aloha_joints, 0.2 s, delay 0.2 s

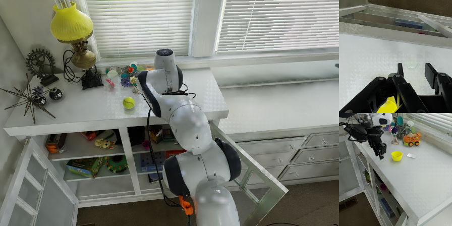R joints 0 29 -13 -70 6 106 -2, 731 -110 33, 14 -2 -99, 15 99 0, 37. Camera -16 192 793, 64 -29 -71, -41 -91 1
[0.006, 0.498, -0.218, -1.222, 0.110, 1.852, -0.037, 0.43]

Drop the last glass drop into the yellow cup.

[0.006, 0.508, -0.216, -1.257, 0.112, 1.894, -0.039, 0.42]
